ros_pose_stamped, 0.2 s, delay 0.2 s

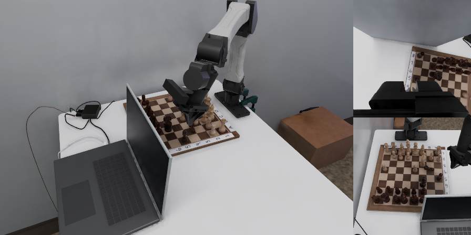R 297 177 130, 45 -4 -89, 14 -98 11, 4. Camera 584 732 644, -31 -72 -62, -92 39 0
pose: {position: {x: 0.2972, y: 0.1765, z: 0.1300}, orientation: {x: 0.969, y: 0.082, z: 0.228, w: 0.039}}
gripper: {position: 0.0042}

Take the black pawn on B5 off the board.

pose: {position: {x: 0.2863, y: 0.1595, z: 0.1282}, orientation: {x: 0.963, y: 0.210, z: 0.167, w: 0.015}}
gripper: {position: 0.0277}
